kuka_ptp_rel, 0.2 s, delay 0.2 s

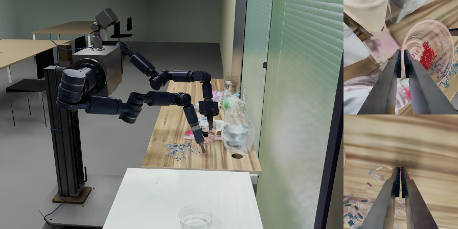R joints 162 -126 9 7 56 -62 -142, 560 -49 25, 32 5 -94, 17 -98 0, 3. L joints -142 -101 119 -45 -35 77 2, 600 164 65, 13 -43 -89, -50 -81 32, 5. Camera 573 -1774 854, -10 93 -34, 99 11 0

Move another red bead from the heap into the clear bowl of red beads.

R: PTP_REL {A1 0.10, A2 -0.34, A3 0.69, A4 -0.69, A5 -0.37, A6 0.20, A7 -0.41}
R: GRIP(1.6)
L: GRIP(0.8)
